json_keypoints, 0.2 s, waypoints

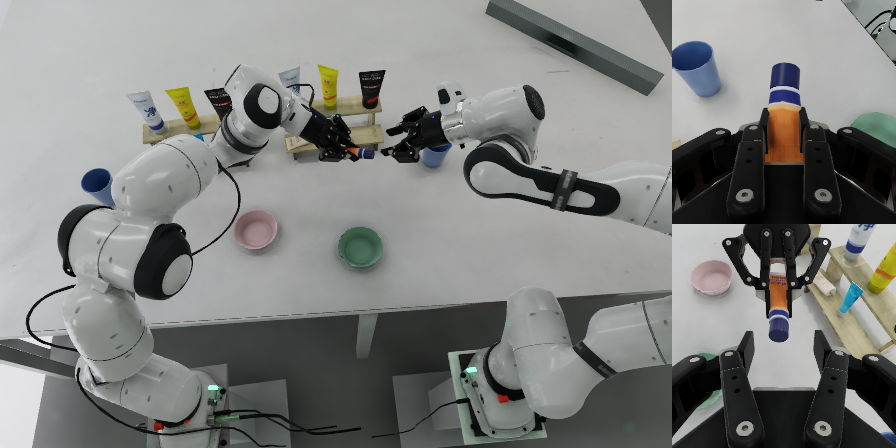R 489 -149 277, 28 71 -64, 94 -34 3, 56. L 511 -72 210, -24 -76 -60, -95 30 0, 25. Camera -150 1 1143, 45 -1 -89, -7 -100 -2
{"right": {"points": [455.3, -234.5, 354.1, 453.0, -136.2, 275.6, 524.1, -161.8, 278.0]}, "left": {"points": [539.6, 20.1, 282.3, 489.8, -65.0, 210.3, 532.4, -78.3, 210.4]}}

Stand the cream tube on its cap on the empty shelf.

{"right": {"points": [452.3, -240.5, 361.6, 448.7, -141.2, 284.3, 520.2, -167.1, 285.1]}, "left": {"points": [540.9, 19.3, 281.9, 502.7, -69.4, 209.9, 521.9, -75.4, 210.0]}}
